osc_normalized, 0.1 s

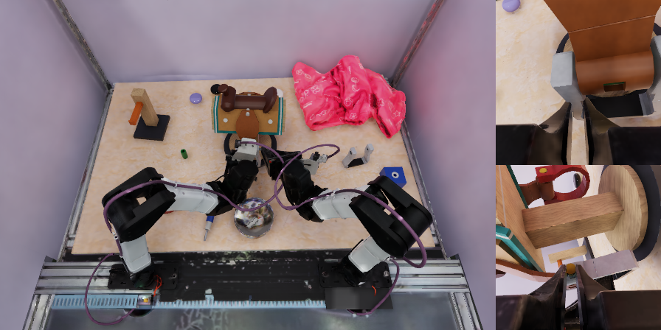R 345 -61 132, 94 24 -25, -26 -1 -97, 11. L 350 35 79, 96 -1 -29, -8 -97 -23, 9. Camera -161 -26 951, 49 2 -87, 0 -100 -3

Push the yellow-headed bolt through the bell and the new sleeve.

[0.006, -0.006, -0.006, -0.011, 0.002, -0.031, 1.00, 0.000, 0.000, 0.000, 0.000, 0.000, 0.000, 1.00]
